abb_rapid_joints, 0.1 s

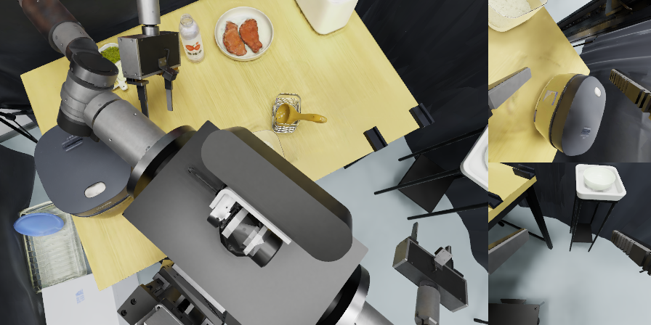R joints 65 -68 -69 -138 28 65 1, 313 -398 126, 78 1 -62, 3 -100 2, 92. L joints -130 -13 133 -137 -130 92 12, 83 339 287, -60 -45 -66, -69 -13 71, 92. Camera -1 0 973, 17 14 -97, 64 -77 0
T_ROB_R: MoveAbsJ [64.7,-68.2,-69.5,-138.3,28.1,64.7,1.5], vmax, fine, tool0;
T_ROB_R: g_MoveTo 92.0;
T_ROB_L: MoveAbsJ [-130.1,-12.7,132.7,-137.4,-130.4,92.4,12.1], vmax, fine, tool0;
T_ROB_L: g_MoveTo 92.0;

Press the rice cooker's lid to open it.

T_ROB_R: MoveAbsJ [65.6,-68.4,-69.6,-138.3,28.0,65.5,1.5], vmax, fine, tool0;
T_ROB_L: MoveAbsJ [-123.4,-5.1,136.1,-137.6,-132.7,88.5,20.9], vmax, fine, tool0;
